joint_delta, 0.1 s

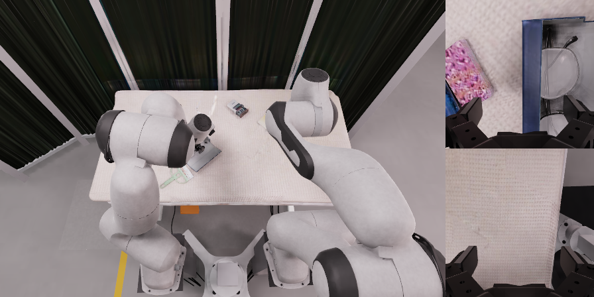R joints 1 -39 1 -154 0 112 46, 323 -244 296, -4 0 -100, -100 0 4, 85. L joints -33 20 21 -141 57 167 -67, 487 147 37, 29 25 -93, -68 -62 -38, 85. Camera -144 14 1122, 48 -2 -88, -4 -100 0

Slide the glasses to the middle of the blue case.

L528508486508469503551501
